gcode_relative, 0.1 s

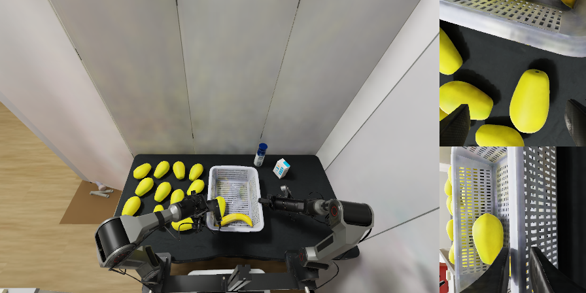R 260 -166 104, 38 76 -52, -3 -55 -83, 14. L 191 146 145, 24 11 -96, -94 -21 -26, 82. Camera -125 70 977, 64 -3 -76, -2 -100 3

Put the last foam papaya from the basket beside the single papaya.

T1 G91 G1 X0.0 Y0.0 Z0.0 A0.0 B0.0 C0.0 S5.5
T2 G91 G1 X2.2 Y-11.7 Z5.6 A-0.6 B-1.9 C3.7 S82.6
